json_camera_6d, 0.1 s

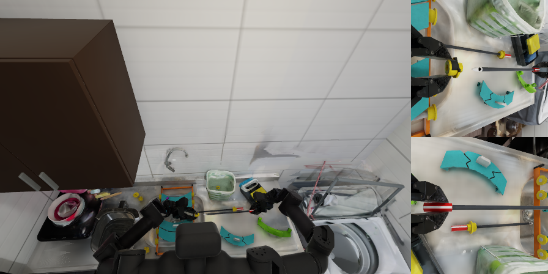R 313 492 1235, -46 64 61, -8 -72 69, 16. L -73 515 1218, 69 46 55, 8 72 -69, 29. Camera 1352, 3 -70 -72
{"right": {"position": [0.313, 0.492, 1.235], "rotation": [-0.886, -0.265, -0.380, -0.082, -0.717, 0.692], "gripper": 0.016}, "left": {"position": [-0.073, 0.515, 1.218], "rotation": [0.717, -0.523, -0.461, 0.077, 0.717, -0.693], "gripper": 0.029}}

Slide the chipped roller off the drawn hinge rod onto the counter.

{"right": {"position": [0.315, 0.492, 1.236], "rotation": [-0.888, -0.266, -0.375, -0.078, -0.716, 0.694], "gripper": 0.000}, "left": {"position": [-0.074, 0.523, 1.207], "rotation": [0.703, -0.546, -0.455, 0.118, 0.721, -0.683], "gripper": 0.000}}
